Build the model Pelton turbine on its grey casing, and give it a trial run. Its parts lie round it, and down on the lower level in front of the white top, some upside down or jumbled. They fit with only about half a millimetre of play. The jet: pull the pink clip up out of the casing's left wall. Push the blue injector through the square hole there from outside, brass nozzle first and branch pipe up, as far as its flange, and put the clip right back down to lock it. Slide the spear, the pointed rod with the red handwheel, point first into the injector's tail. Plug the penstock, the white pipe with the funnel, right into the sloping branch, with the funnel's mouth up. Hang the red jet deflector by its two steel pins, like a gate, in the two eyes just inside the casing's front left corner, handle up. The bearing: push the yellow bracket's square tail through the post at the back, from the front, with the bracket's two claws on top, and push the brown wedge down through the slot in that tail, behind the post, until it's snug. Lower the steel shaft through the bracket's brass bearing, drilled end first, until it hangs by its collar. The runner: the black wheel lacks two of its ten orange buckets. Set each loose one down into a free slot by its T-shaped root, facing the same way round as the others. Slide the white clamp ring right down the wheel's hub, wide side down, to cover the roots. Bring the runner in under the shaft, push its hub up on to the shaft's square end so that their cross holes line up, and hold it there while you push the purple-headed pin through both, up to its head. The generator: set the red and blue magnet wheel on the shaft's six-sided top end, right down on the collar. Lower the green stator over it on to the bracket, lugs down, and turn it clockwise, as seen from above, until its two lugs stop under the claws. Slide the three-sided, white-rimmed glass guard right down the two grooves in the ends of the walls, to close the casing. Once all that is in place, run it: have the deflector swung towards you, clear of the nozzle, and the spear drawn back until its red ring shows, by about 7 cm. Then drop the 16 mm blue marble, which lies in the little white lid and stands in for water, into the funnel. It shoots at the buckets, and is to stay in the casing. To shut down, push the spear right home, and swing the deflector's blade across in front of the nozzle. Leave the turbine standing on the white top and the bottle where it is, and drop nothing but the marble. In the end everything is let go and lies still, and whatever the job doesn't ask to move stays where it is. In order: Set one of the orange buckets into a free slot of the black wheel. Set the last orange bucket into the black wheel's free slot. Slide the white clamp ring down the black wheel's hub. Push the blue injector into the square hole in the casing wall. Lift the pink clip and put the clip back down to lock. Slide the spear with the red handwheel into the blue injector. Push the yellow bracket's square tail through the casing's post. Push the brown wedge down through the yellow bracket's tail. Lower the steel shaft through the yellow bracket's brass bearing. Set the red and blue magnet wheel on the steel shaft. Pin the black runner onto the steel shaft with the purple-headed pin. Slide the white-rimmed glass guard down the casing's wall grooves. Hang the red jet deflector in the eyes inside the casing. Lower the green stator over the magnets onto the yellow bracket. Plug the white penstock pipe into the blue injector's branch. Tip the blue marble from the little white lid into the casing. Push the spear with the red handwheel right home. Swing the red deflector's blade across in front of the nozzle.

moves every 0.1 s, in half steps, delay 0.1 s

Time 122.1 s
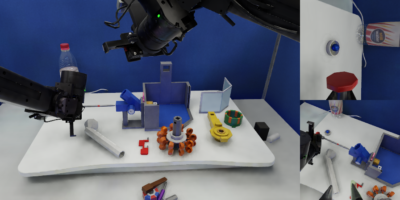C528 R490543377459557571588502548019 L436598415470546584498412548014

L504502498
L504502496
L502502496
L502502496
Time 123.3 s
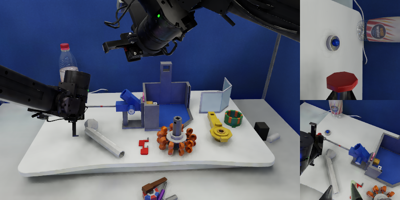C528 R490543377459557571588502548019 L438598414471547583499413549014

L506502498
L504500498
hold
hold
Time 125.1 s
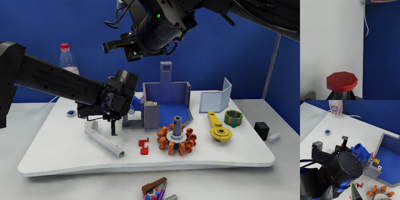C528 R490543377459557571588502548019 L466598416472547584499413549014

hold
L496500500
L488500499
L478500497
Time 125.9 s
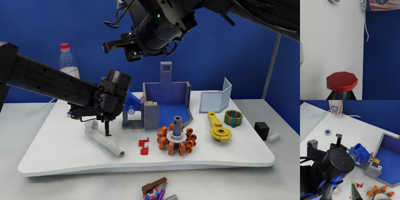C528 R490543377459557571588502548019 L460598416471547583498413549014

L464498496
L464498496
L470498498
L476498499
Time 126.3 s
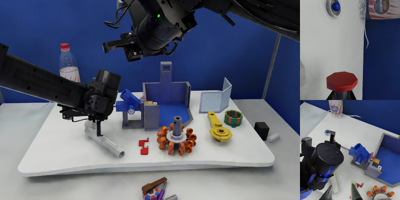C528 R490543377459557571588502548019 L455598416471547583498413549014

L478498497
L478498497
L480498499
L480498499
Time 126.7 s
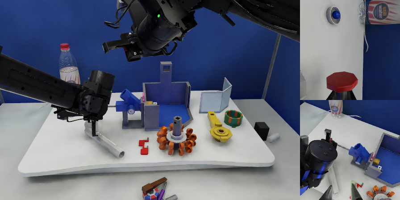C528 R490543377459557571588502548019 L451598415471547583498413549014

L486498497
L492498498
L494498498
L494498498
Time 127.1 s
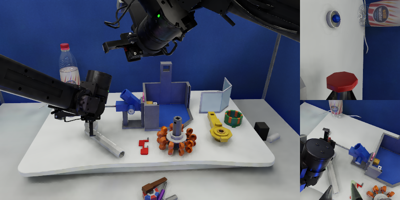C528 R490543377459557571588502548019 L450598415471547583498413549014

L496498498
hold
hold
hold
R520520503500502500540 L500500500500500500516
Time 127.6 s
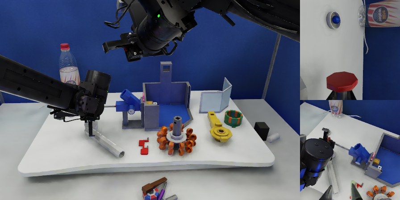C528 R490543377459557571588502548019 L449598415471547583498413549014

R542540506500506500540 L500500500500500500516
R551544511500508502540 L505492486500500500512
R551540511502508504530 L510486473
R547542511502506502517 L512486465
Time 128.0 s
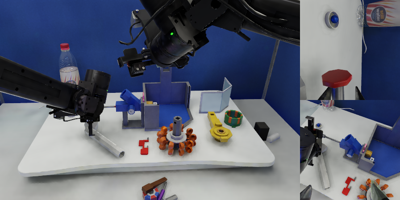C528 R500552379464559572590502544075 L450596413472546584498412547028

R547542511502506502506 L508488468
R549542511502508502500 L506488472
R551544511500508504500 L506486474
R532526508502506504500 L503492482
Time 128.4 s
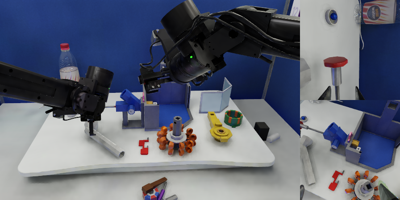C528 R510561380468559574592501539081 L452592409472546584498412548028

R530526508502506502500 L501492490
R542536508502508502500 L498486496
R553548511500510500500 L500480496
R532528508502506502500 L500488496
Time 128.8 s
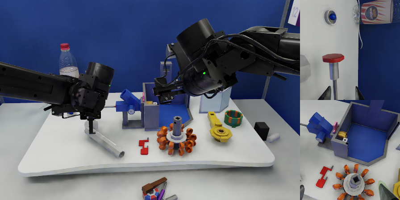C528 R518569382472560575594502534081 L453589407471546584498412548028

R530528508502506502500 L498498496
R542536508502508502500 L498504498
R553548511500512500500
R532530508500508502500
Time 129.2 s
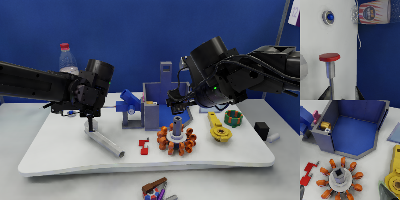C528 R528578384478560577596502527081 L453588407471546584498412548028

R532528508502508502500
R542538508502510502500
R551548511500512500500
R532530508502508502500
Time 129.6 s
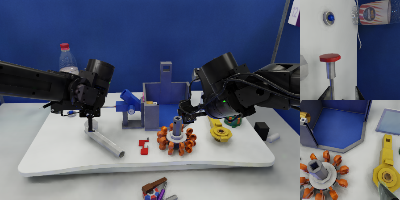C528 R535585385482561578598502521081 L452588407471547584498412548028

R532528508502508502500
R541538510502512502500
R553548511502514500500
R532528508502508502500
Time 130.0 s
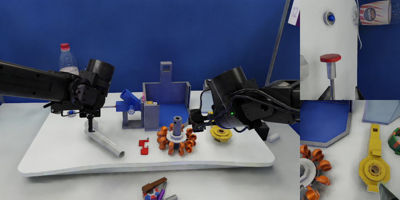C528 R545594386490561579599501512081 L452588407471547583498413549028

R529524510502508502500
R533532510502510502500
R538536506502510500500
R527528510502508500500
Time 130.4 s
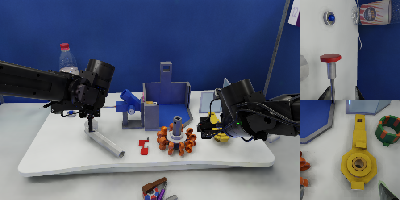C528 R552600387495561579600502505081 L452588407471547583498413549028

R519520513502506502500
R515518511502504502500
R512518509502504500500
R506510506
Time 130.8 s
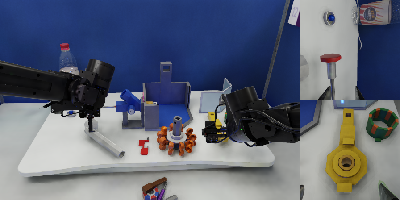C528 R555604389498561579600502501081 L452588407471547583498413549028

R504506508
R503506510
R501510512
R499512512
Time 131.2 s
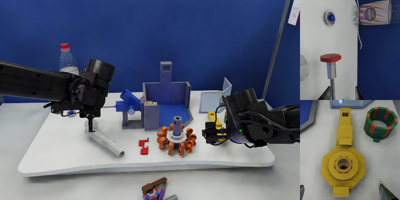C528 R556605391499560580600502500081 L452588407471547583498413549028

R499510514
R499506510
R500502504
hold
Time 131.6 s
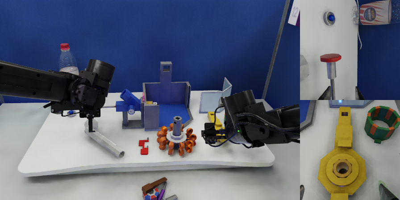C528 R556607392499561580600502500081 L452588407471547583498413549028

hold
hold
R499510514
R498518526
R499514520
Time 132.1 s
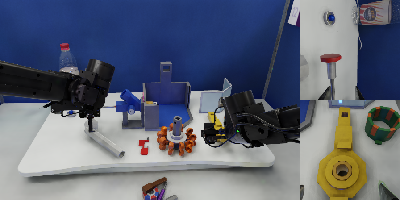C528 R556609394499561579600502500081 L452588407471547583498413549028

R497508520
R497508522
R497508518
R497504516
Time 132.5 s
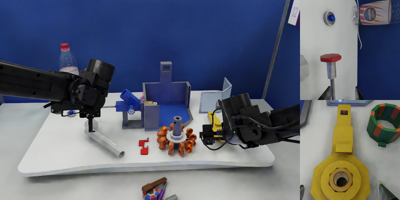C528 R556612397499561579600502500081 L452588407471547583498413549028

R499504516
R499504516
R497500512
R497502512
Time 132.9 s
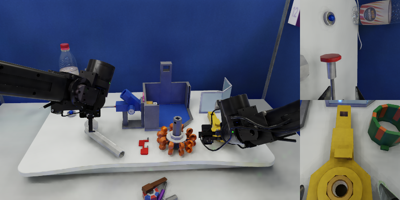C528 R556613400499561579600502500081 L452588407471547583498413549028

R499504514
R499504512
R498498508
R498496504
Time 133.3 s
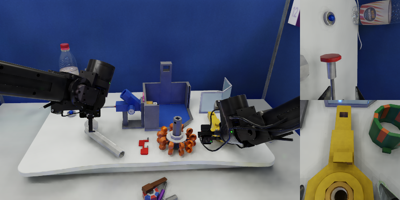C528 R556614401499561579600502500081 L452588407471547583498413549028

R498496502
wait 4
R500500502500500502460
R500500500500500502460
R500500500500500500460
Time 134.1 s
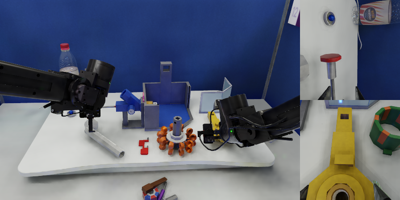C528 R556614401498560580600502500064 L452588407471547583498413549028

R500500500500500500460
R500500500500500500460
R500500500500500500460
R500474500 L508494508496514504500
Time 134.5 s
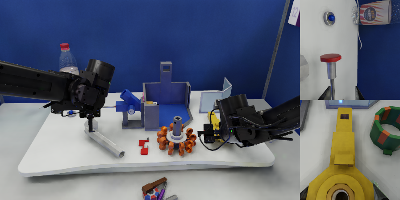C528 R556614401498560580600502500064 L452588407471547583498413549028

R500448500 L515490517494530508500
R484428505 L519488521493536510500
R469426508502498502490 L519484519496536508500
R470440506 L519482517498530506500
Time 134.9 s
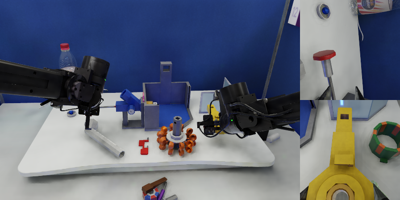C528 R554605402497561579600502502064 L454588410481550585510415552028

R463448508498500502490 L517482515500530506500
R455450509 L517484515502530508500
R449450511498500502490 L517484517504530508500
R449452513 L517482517506530508500
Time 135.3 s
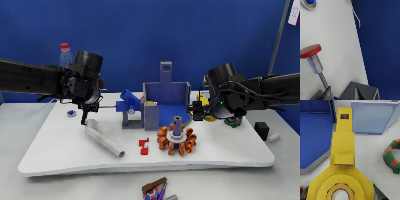C528 R544595403494562578600504505064 L456586412494551586523417551028

R449452513498504502490 L519482517506530508500
R449454513 L519482517506530508500
R449456515 L519482519508530508500
R449456517504504498490 L519484517509530511500
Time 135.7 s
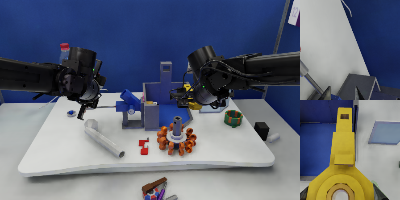C528 R531586406492564577600505506064 L458584416507549587537418543028

R453460517 L517486515510528509500
R453464523506504496490 L519482519511532511500
R450468531508506496490 L521480521515538513500
R466474540506506496490 L523478521519540515500
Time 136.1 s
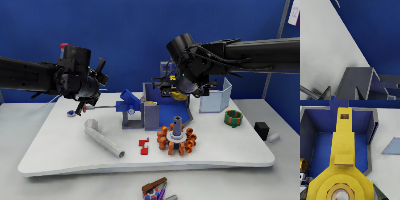C528 R520580410493562578600504507064 L461582419520546587550419531028

R483480545506506498490 L525478522519540515500
R499486544504506498490 L525478522521540515500
R503488542504506498490 L523478519523538515500
R504490526 L523478519525538518500
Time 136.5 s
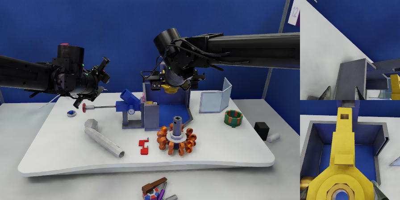C528 R516579417494562578600503505064 L463580423533541585561422514028

R503490510 L523474519527538518500
R504488504 L521474517529536516500
R502488502 L521476515529536516500
R502488502 L521476515529534516500
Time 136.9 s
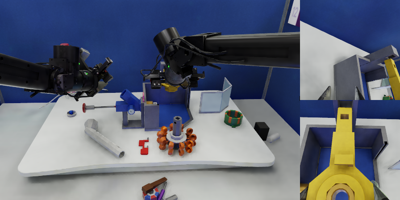C528 R517580419495562578600503504064 L466578427547533582569428490028

R504488502 L521476515531534516500
R504490502 L521476515533534516500
R502492502 L521478513533534516500
R504492502 L521478513533534514500
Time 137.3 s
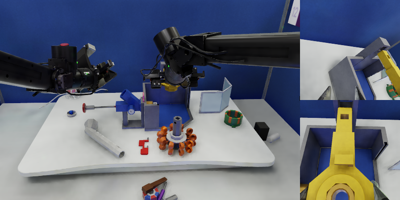C528 R517579419495561579600503504064 L470576431560525575571441463028

R502494502 L521478513533534514500
L521480511533534514500
L523480511533532514500
L523482511535532514500
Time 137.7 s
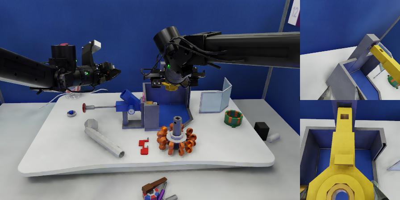C528 R517579420496561579600502504064 L473574434571520568568453443028

L523484511535534514500
L525486512533534514500
L525488510531534512500
L529496510529536512500
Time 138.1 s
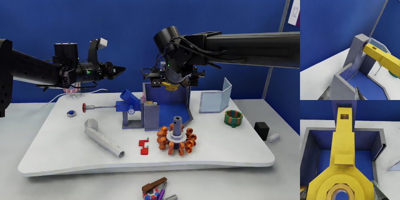C528 R517578420496561579600503503064 L478572439582514555557474422028

L531502510527538510500
L530506508524534507500
L526504506520530505500
L522502503516526505500
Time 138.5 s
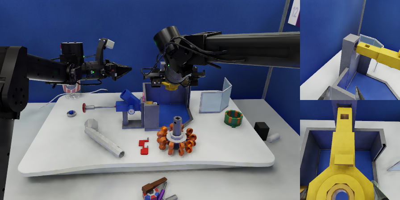C528 R517578420496561579600503503064 L483573443591511541542488410028

L518500499512520503500
L516500495510518503500
L516500497510518501500
L516500497510518501500
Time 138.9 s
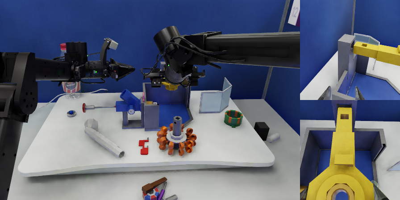C528 R517578420496561579600503503064 L485574444593511534535494406028

L516502497510518501500
L514500497508516500500
L510498495506512498500
L507496490504508498500
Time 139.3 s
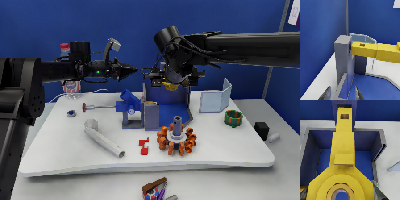C528 R517578420496561579600503503064 L487575446595511528528499404028

L503494490504506498500
L503492490504506498500
L503492490502506498500
L502492492502506498500
